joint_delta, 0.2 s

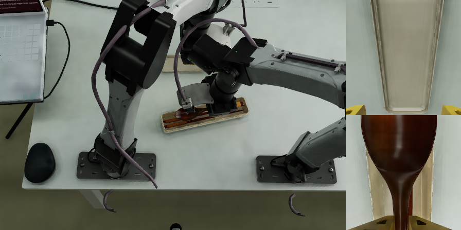R joints 52 85 53 -53 -6 -50, 146 -10 61, -3 15 -99, 98 22 0, 8. L joints -34 114 90 -71 -6 54, 309 50 71, 0 14 -99, -100 -4 0, 50. Camera -186 87 851, 36 0 -93, 2 -100 1

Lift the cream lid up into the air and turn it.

R483513480527516520492 L502505474527503502525
